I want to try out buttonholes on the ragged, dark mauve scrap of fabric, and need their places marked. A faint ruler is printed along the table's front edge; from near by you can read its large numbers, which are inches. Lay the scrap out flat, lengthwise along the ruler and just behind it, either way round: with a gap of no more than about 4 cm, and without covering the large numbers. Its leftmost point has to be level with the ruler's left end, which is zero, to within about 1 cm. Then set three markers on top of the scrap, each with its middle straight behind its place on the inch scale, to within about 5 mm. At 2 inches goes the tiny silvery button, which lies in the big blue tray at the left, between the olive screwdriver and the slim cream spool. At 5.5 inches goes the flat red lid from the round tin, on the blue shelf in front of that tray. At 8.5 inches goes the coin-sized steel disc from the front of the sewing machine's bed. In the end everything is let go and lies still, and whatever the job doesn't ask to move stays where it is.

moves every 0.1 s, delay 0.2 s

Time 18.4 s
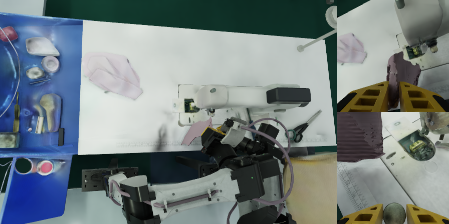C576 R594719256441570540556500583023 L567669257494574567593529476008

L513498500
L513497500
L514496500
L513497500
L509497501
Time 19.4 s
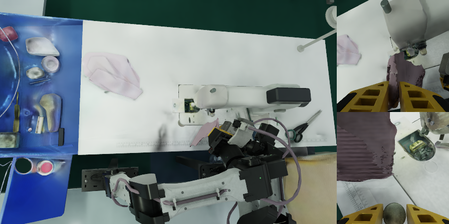C576 R594719256441570540556500583023 L573669257496575566593527475008

L503498501
hold
hold
hold
hold
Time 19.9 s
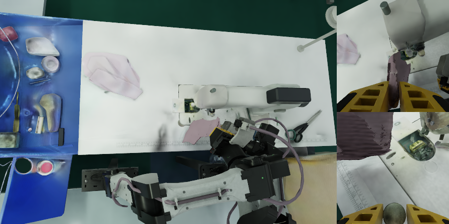C576 R594719256441570540556500583023 L574669257496575566594526477008

hold
hold
hold
hold
hold
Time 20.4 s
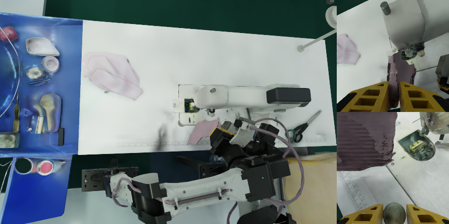C576 R594719256441570540556500583023 L574669257496575566594526477008

hold
hold
hold
hold
hold
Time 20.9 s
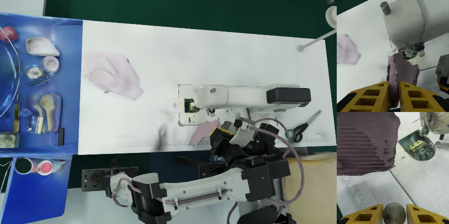C576 R594719256441570540556500583023 L574669257496575566594526477008

hold
hold
hold
hold
hold
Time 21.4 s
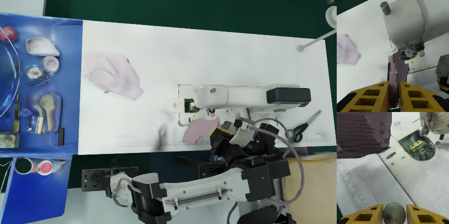C576 R594719256441570540556500583023 L574669257496575566594526477008

hold
hold
hold
hold
hold
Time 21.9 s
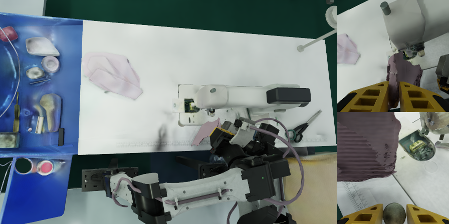C576 R594719256441570540556500583023 L574669257496575566594526477008

hold
hold
hold
hold
hold
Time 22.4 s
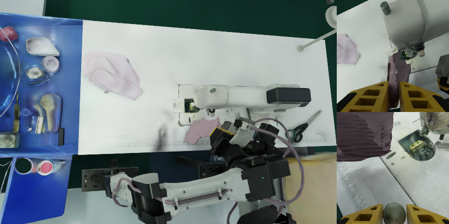C576 R594719256441570540556500583023 L574669257496575566594526477008

hold
hold
hold
hold
hold
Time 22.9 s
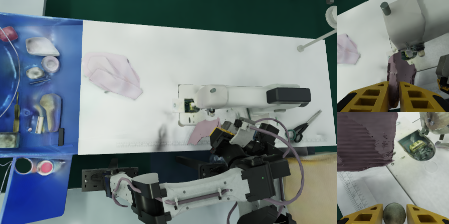C576 R594719256441570540556500583023 L574669257496575566594526477008

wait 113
L488508505500496500500
L476515510500491500500
L466521513500488500500
L470510513501488496500
L468507513502488494500
L465509512502488494500
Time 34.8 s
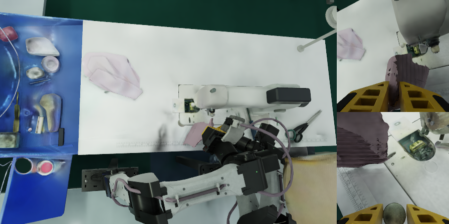C576 R594719256441570540556500583023 L568675259487575565593531482008

L458513513502487495500
L467509510502490496500
L468510508502491495500
L466514508502492494500
L459518509501491495500
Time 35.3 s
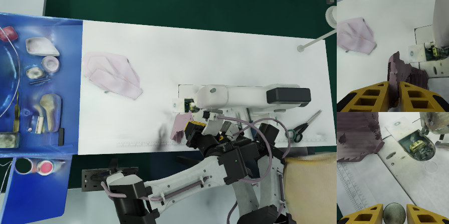C576 R594719256441570540556500583023 L555681263481575564596528495008

L467512506500493496500
L469515504500494495500
L469521502500495494500
L462526501499496494500
L471520500498498496500
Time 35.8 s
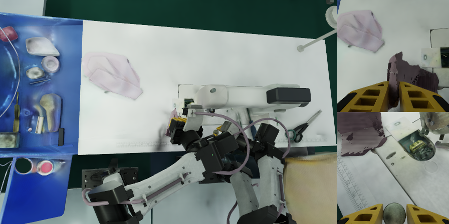C576 R594719256441570540556500583023 L543688266479574564597522505008

L472521498497499496500
L472526498498499495500
L466531497497499495500
L474524496497500497500
L475525496497500497500
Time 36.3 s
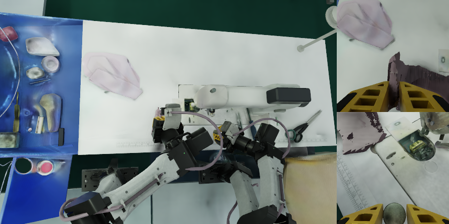C576 R594719256441570540556500583023 L530697267481575563598515511008

L474528497497499496500
L467533496496498496500
L476525495496499496500
L477526495495497496500
L476529496494495494500
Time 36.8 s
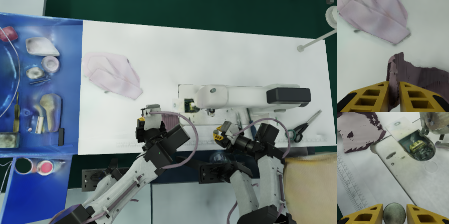C576 R594719256441570540556500583023 L518707267481576562598511516008

L474530496493494494500
L473531495490492493500
L476529496488490492500
L481526496489492493500
L488526495488495492500
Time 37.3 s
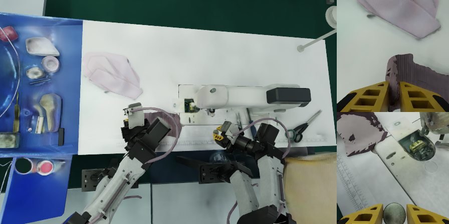C576 R594719256441570540556500583023 L507716268478581554596507528008

L491525494488496491500
L494524494488497491500
L498520494490499492500
L500517494491500493500
L500515495492500493500
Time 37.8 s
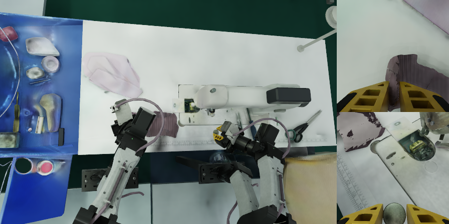C576 R594719256441570540556500583023 L500724267478589540592505539008

L500514496493500493500
L501512498494500492500
L501512498494500492500
L502511499494500492500
L503508500496500493500
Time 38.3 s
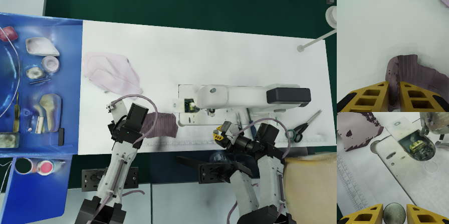C576 R594719256441570540556500583023 L498729266481594530591505542008

L505504501498501494500
L506501503501501495500
L505500503501501496500
L504500503501501496500
L504500503501501496500
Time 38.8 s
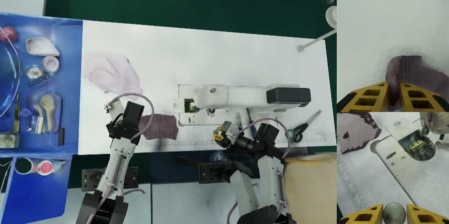C576 R594719256441570540556500583023 L497731265484596525590504542008

L504500502501501497500
L503500501
hold
hold
hold
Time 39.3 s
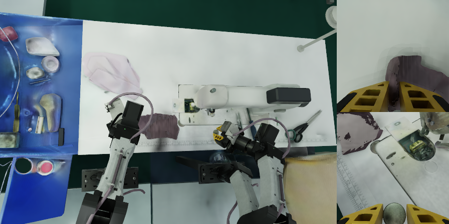C576 R594719256441570540556500583023 L498731266487596526591501542008

hold
hold
L499500499500500500520
L499500499500500500520
L499500499500500500512
hold
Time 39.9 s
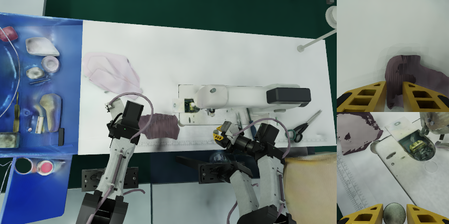C576 R594719256441570540556500583023 L499731266488596526591501541020

hold
hold
L492489498499501500507
L486477497498502500507
L476472497496505499510
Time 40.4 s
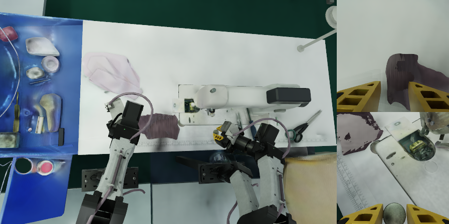C576 R594719256441570540556500583023 L498731266488596526591500542028

L472470504497508497507
L478478504498509498500
L477484501497512497506
L472487498495513497506
L466488497494514497500
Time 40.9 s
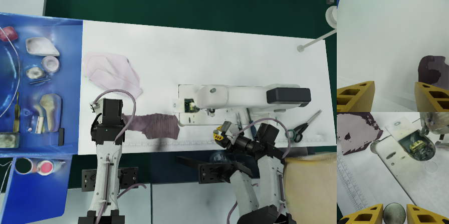C576 R594719256441570540556500583023 L486723263489597519591502542040

L465490496494517497505
L465494493494518496505
L465495491494518496500
L478496496496516497500
R492499500 L478496494497515498500
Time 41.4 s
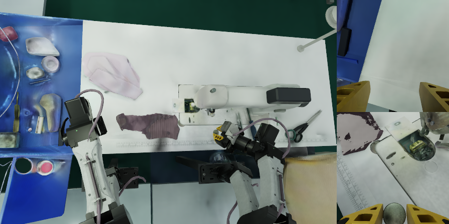C576 R594719256441570540556500583023 L470720258494599512594501534048

R484499501 L474497489496514497500
R478499501 L466497484495513498500
R485502499496505502500 L476497491497512498500
R481504498494507502500 L477498489498513498506
R474505499495508501500 L474499484497513498506
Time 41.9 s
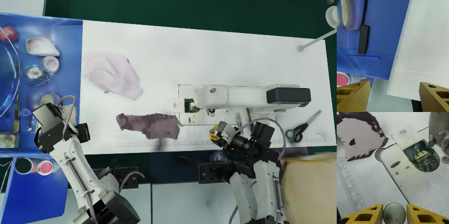C576 R588718257439569540552497585023 L458720253498600506597501523048

R468504499495509501500 L468500479497512498500
R480506499492512502500 L477499486498511499500
R482509502491516502500 L477501484498511499500
R478510504493516501500 L474502480497511499500
R472509505494517501500 L470505474496510498500
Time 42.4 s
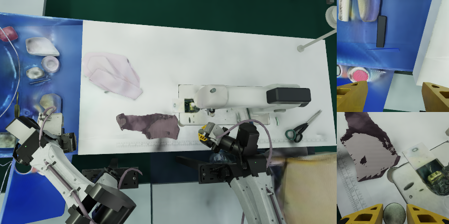C576 R576717257438567541551495586023 L448720245499600504599500514054

R487510505494518500500 L478503483497509499500
R490513508494521500500 L479507482498509500500
R487513512498522500500 L476511479498507500500
R481512512499521501500 L474515474498506500500
R486515513499524501500 L478521474498506499500
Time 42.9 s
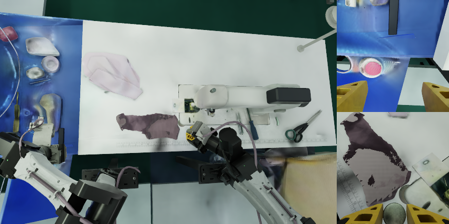C576 R563718257439566544558498582023 L439723235502600501600498507054

R490514515501525501500 L482523477499506500500
R494512514501524501500 L489524480498505498500
R500509512501520500500 L498521485498504496500
R502504512503517501500 L502521489498503496500
R500500512504514502500 L503520491498503497500
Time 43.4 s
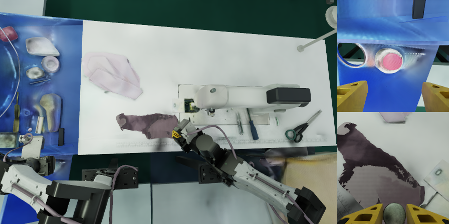C576 R553723259446566553570500571023 L430730226499600502600501505054

R499500510503512502500 L504519492498502497500
R500499509503510501500 L505517493498501496500
R499496509503509502500 L504516494499501496500
R497494509504508502500 L504515495499501496500
R496493509504507503500 L505515495499501496500
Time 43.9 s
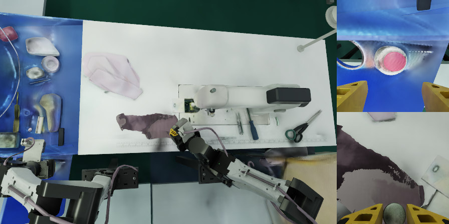C576 R552725261452565559577499563023 L428735223499600501600501502054

R495492509504507503500 L505515496499500497500
R495491509504507503500 L505513496499500497500
R496491508504506503500 L506510497499500496500
R496489509504505503500 L506508498499500496500
R496489509504504503500 L505507498499500497500
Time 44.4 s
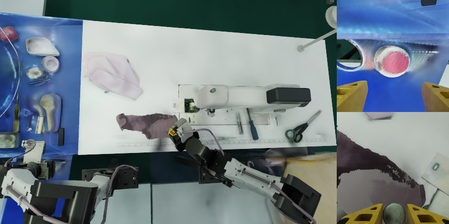C576 R551727261455565561580499561023 L428739222499600501600501502054

R496489508504504503500 L505507498499500497500
R496489508504504503500 L505507498499500497500
R497491506503503502500 L505505499499500497500
R499495504502502501500 L503503499
R500498502
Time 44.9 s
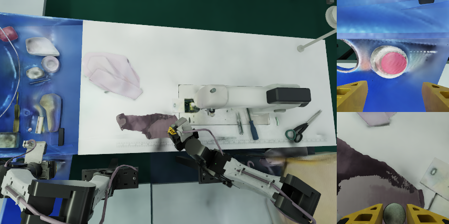C576 R550725263455563563581499559023 L429740222501600501600499502054

hold
hold
hold
hold
R497505501 L500511499
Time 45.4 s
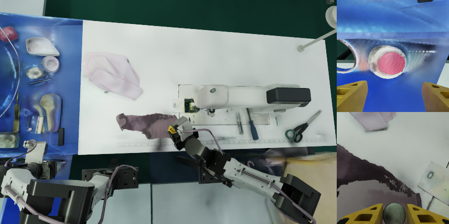C576 R550724263456562565582499557023 L429740222502600500600498502054

R495510503501500500500 L501520498
R496513503501500499500 L502524497
R499514501 L503520497
R503511500501500497500 L500512499
R504513499500500497500 L500509499
R506514498500500497500 L499508500
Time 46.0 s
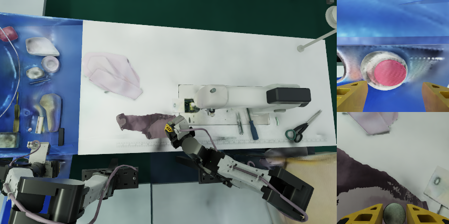C576 R547726265454559566582499557023 L430748221503600500600497502054

R507518496499499496500 L499509500
R509517495499499496500 L500507500
R510519494498499495500 L499507500
R511518494498499495500 L497507500
R510516494499499495500 L496506500
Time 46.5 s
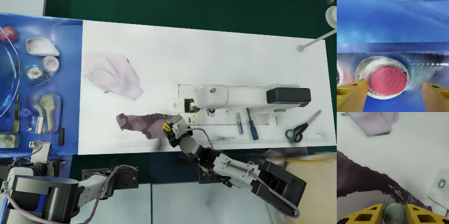C576 R546728266454558567582500557023 L430752221503600500600497502054

R510514494499499496500 L496505500
R510512494499499495500 L495502500
R510511494499499495500 L495501500
R510510494499499496500 L496501500
R510510495499499495500 L496501500
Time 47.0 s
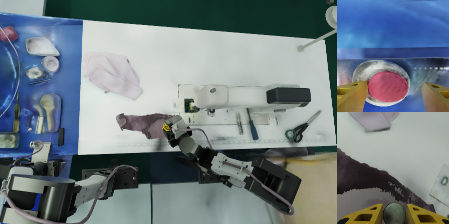C576 R546730266454558567582500557023 L430753221503600500600497502054

R510510495498499495500 L496501500
R508508496499499496500 L496501500
R506506497 L496501500
R504503499 L497501500
L497501500
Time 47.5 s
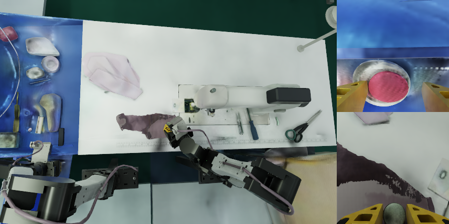C576 R548732265455560567582497557023 L430753221503600500600497502054

L496501500
L497501500
R500500500500500501514 L497501500500500501490
R499500500499500501510 L497501500500500501490
R499500500499500501505 L498500500500500500495
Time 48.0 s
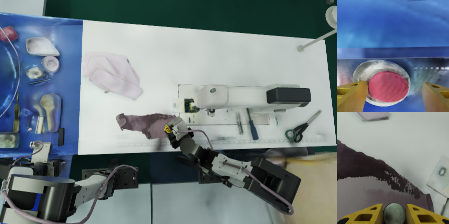C576 R548733265456560566582496558025 L429754221502600500600498502052

hold
hold
hold
hold
L500500500500500499486
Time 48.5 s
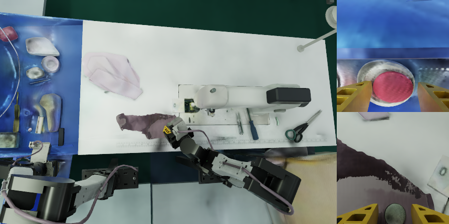C576 R548733264455560566581497558033 L428754221501600500600499502045

L500500500500500499486
L502500501500500499492
L502500501500500499493
L501500501500500499493
L501500501500500500494
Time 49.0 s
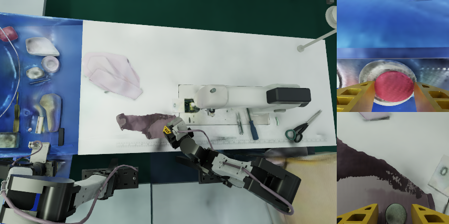C576 R548733264455560566581497558033 L428754221501600500600499502038

L500500501500500500504
L501500501500500500490
hold
L501500500500500499504
R498495501502500501500 L494491502501500504500
R496491502502500503500 L486482503502500508500
R495484503504500505500 L490468504501500506500
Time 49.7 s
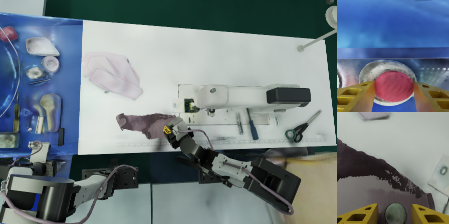C576 R548733264455561566582497558033 L428754221501600500600499502037

R493478504505500507500 L494454505501500504500
R493478504505500507500 L491452506501500505500
R502480498501498502500 L489453512502500507500
R512482492497495497500 L495453516501500506500
R510478493497494499500 L497459518501499505500
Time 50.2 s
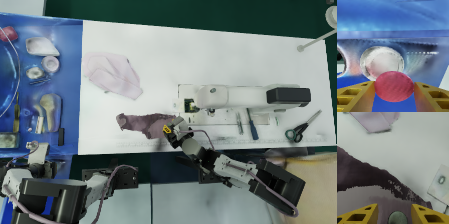C576 R547729265453558567582499558033 L430744221504600499600496502037

R508476493498491500500 L498460522502499507500
R510479490496489498500 L503462526502498506500
R510478489497489498500 L506462527502498505500
R509477491499487500500 L508466531502497507500
R511480492499486500500 L513470533502496507500
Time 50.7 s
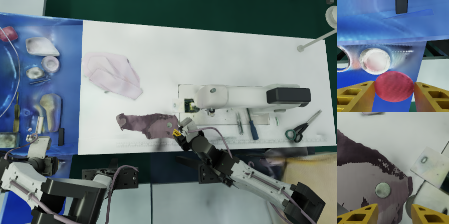C576 R557725260456568558579499561033 L435731227507600498600493500037

R514483492499484500500 L518473534502496506500
R513485493501482501500 L521477533503495506500
R512486494503481502500 L524481532503495506500
R512488493504480502500 L528483531503495505500
R503489494504482502500 L521488520503494504500
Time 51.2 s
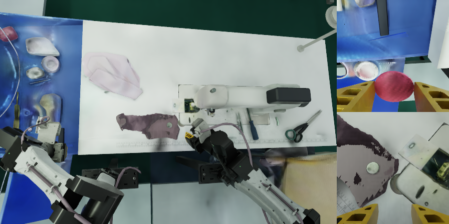C576 R568722258454573550574501567033 L444724239505600497600495498037

R494488496506484503500 L525491518502494503500
R490489496505487503500 L531493518502494502500
R492491498504491502500 L538493522502496502500
R494492499503494502500 L528493515502494502500
R495493500503496501500 L529494513502494502500
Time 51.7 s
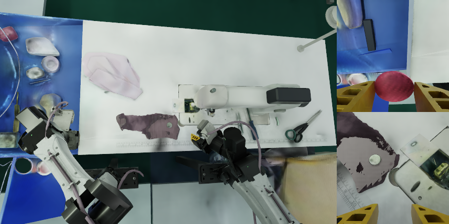C576 R572720257447572545565501576033 L455721249503600498600497497037

R496494501502497501500 L534495513502494502500
R498496501 L541495516502495502500
R499498500 L529495511503494502500
L529495508503493501500
L534495507502494501500
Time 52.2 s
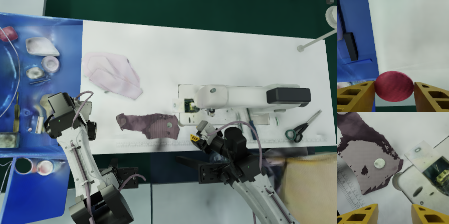C576 R570718257444570544561500579033 L468720256502600497600498497037

L542495508502495501500
L530496505503494501500
L530496502503493501500
L535496501503494501500
L542496502503495500500
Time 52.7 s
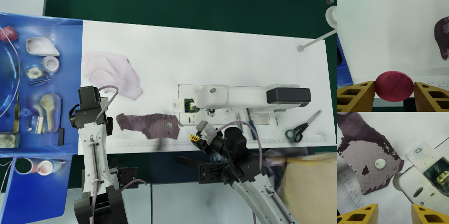C576 R570718257443570544561500579033 L481720259501600497600499498037

L530497500503494500500
L530497498503493500500
L536497497502494500500
L543497497502495500500
L531497498502494500500
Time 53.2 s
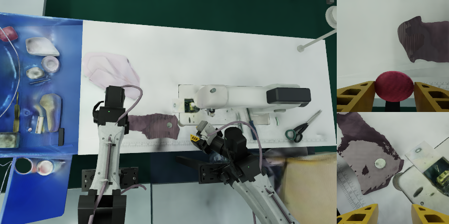C576 R570718257443570544561500579033 L495720260500600497600500498037

L531497499502493499500
L535497501503494499500
L538496503504495499500
L529494507505495498500
L526492509505494498500
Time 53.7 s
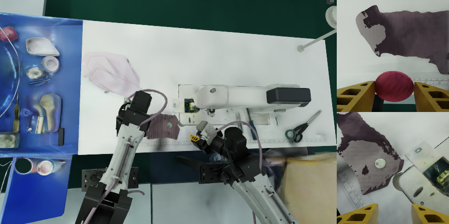C576 R570718257443570544561500579033 L509721257498600494600502498037

L524492508505495498500
L524493508505496498500
L521493507505497497500
L519493508505497497500
L518492507505498497500
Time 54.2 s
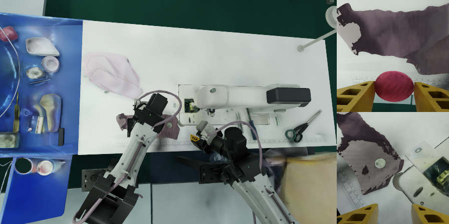C576 R570718257443570544561500579033 L517722257497600494600503500037

L518493507505498497500
L517493507505498497500
L517493508504498497500
L515492508504498497500
L512492507504499497500
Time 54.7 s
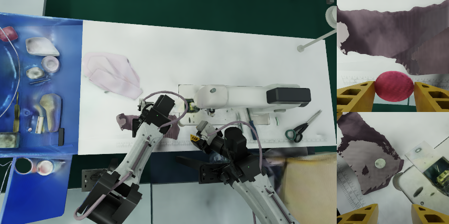C576 R570718257443570544561500579033 L521722257496600495600504501037

L510492506504499497500
L509492506504499497500
L508492506504499497500
L508493506504500497500
L506494505504500497500
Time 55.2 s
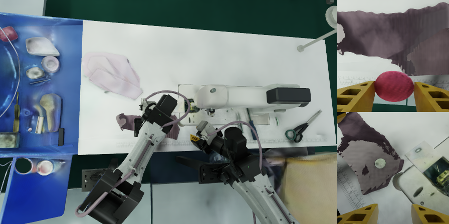C576 R570718257443570544561500579033 L523722257496600495600504502037

L505495504503500498500
L503495502
L502496502
L500497501
hold
